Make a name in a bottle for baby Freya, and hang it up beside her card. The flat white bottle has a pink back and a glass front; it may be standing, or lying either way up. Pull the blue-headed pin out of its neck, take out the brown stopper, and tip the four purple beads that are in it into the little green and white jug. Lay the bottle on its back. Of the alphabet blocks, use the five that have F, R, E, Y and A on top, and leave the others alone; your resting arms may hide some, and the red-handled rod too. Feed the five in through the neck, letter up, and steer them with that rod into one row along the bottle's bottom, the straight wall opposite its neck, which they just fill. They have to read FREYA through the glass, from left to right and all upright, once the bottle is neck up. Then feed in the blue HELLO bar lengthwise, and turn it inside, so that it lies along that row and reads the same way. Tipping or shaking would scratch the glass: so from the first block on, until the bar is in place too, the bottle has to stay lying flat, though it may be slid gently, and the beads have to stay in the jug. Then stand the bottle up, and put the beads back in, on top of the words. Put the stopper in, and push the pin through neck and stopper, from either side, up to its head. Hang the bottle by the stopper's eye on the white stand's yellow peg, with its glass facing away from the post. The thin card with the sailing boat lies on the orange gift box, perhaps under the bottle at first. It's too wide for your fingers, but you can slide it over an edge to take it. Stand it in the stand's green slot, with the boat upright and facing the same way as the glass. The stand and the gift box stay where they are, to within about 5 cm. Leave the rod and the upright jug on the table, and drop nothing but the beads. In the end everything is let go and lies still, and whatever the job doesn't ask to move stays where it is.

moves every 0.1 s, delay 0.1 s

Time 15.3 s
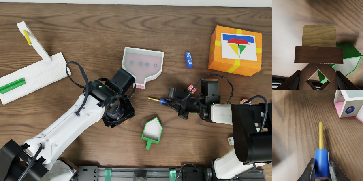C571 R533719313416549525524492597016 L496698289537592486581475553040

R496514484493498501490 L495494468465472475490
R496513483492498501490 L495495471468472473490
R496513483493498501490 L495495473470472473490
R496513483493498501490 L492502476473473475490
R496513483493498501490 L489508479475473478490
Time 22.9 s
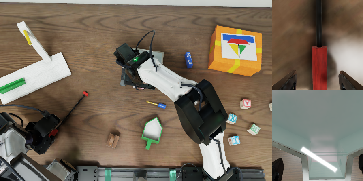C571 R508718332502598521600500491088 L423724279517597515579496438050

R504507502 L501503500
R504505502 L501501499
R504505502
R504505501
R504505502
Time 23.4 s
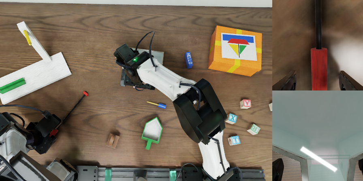C571 R508719332502598521600500491088 L424724279517597515579496439050

R503504501500500499460 L500501500500498499460
R502503501500500500460 L500500500500499499460
R501501500500499500460 L500500500500499500471
R501501499500499500460 L500500500500500500484
R501501499500499500460 L500500500500500500484
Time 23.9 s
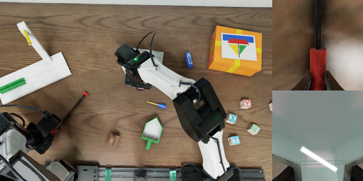C571 R508720333502598520600500490049 L424725279517597515580495440017

R501501499500499500460 L500500500500500500484
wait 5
R501501499
R501501499
hold
R501501499
R501501499
hold
hold
hold
hold
R498493496494499502490
R496485492489497504490
R496471498488498504490
R496462502490499503490
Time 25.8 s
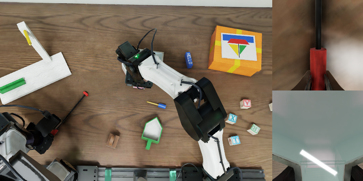C571 R509716331501599512600500492049 L424725279517597515580495440017

R494451507497502504490
R493440512504504506490
R496448499507505506490
R500459482507506504490
R509466461506507503490
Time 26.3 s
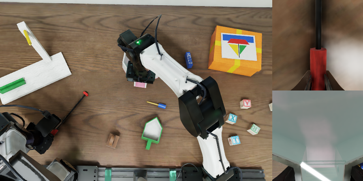C571 R511707327501600501599499489049 L424725279517597515580495440017

R512468454507508503490
R512468449507508504490
R513470449507508504490
R514474450507508504490
R514477451507507503490
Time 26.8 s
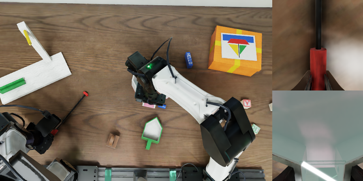C571 R519704304502600501598499482049 L424725279517597515580495440016

R511484461506506502490
R509490471505505501490
R505493486505504501490
R502493495505503501490
R498490502506502503490
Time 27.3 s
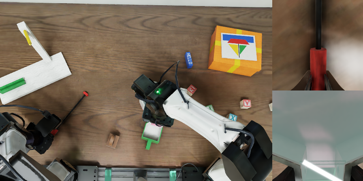C571 R524706290504600499598496479049 L424725279517597515580495440016

R496488504507502503490
R497487503506501502490
R497487503505501502490
R497487504505501502490
R497487504505501502490
R497488503505501502490
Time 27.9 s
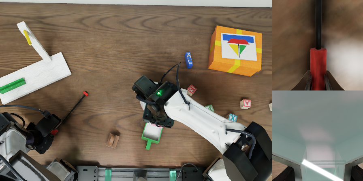C571 R524705291502600501598498478049 L424725279517597515580495440016

R498490503504501501490
R499494503503501500490
R500497504
R500498504
R499498504
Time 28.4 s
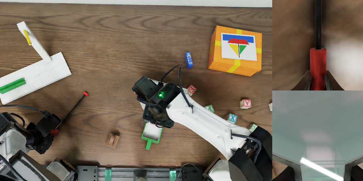C571 R524703291501600504597500477049 L424725279517597515580495440016

R499498503
R498498502
R498498502
R498498502
hold
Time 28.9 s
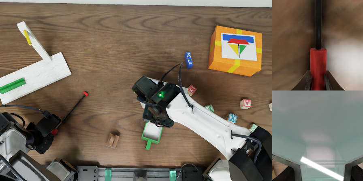C571 R523703292501600505597500477049 L424725279517597515580495440016

hold
hold
hold
R504501504504501497490
R507500509508502495490
R508500507511502494490
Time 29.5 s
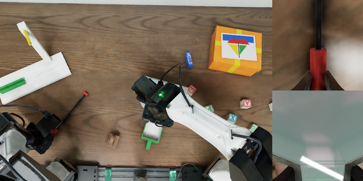C571 R524702292503600507597499477049 L424725279517597515580495440016

R506501505513502494490
R505502500513501495490
R508506496511501494490
R510507496509502494490
R509506497509502494490
